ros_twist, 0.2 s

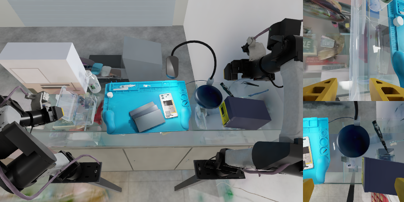R 280 -351 301, 47 2 -88, 0 -100 -2, 94. L 231 401 107, 56 -33 -76, 2 -91 41, 35. Camera -114 2 762, 52 -3 -85, -2 -100 2

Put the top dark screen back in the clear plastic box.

right_twist: {linear: {x: 0.000, y: 0.000, z: 0.000}, angular: {x: 0.00, y: 0.00, z: 0.00}}
right_gripper: {position: 0.094}
left_twist: {linear: {x: -0.053, y: 0.021, z: 0.069}, angular: {x: -0.02, y: 0.02, z: 0.01}}
left_gripper: {position: 0.036}
